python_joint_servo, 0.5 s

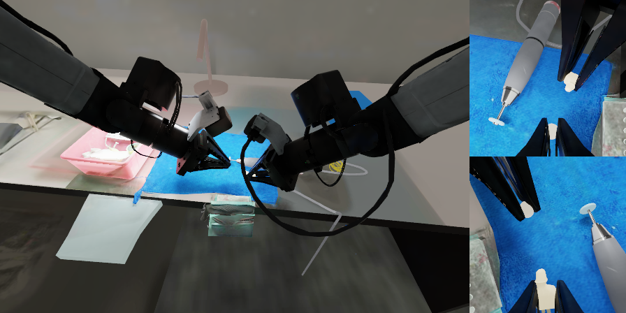R joints 31 96 38 8 -24 -22, 284 -58 36, 28 65 -70, 89 -45 -6, 14. L joints -31 106 51 4 40 36, 300 5 57, 9 -80 -59, -99 -13 3, 8. Camera 0 -3 339, 75 -3 -67, -3 -100 2
right.servo_j([0.536, 1.677, 0.663, 0.134, -0.427, -0.384])
right.gripper.move(0.014)
left.servo_j([-0.536, 1.855, 0.898, 0.077, 0.701, 0.625])
left.gripper.move(0.008)

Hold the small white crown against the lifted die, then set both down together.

right.servo_j([0.447, 1.719, 0.611, 0.283, -0.655, -0.552])
right.gripper.move(0.009)
left.servo_j([-0.526, 2.029, 1.173, -0.282, 0.911, 1.011])
left.gripper.move(0.003)
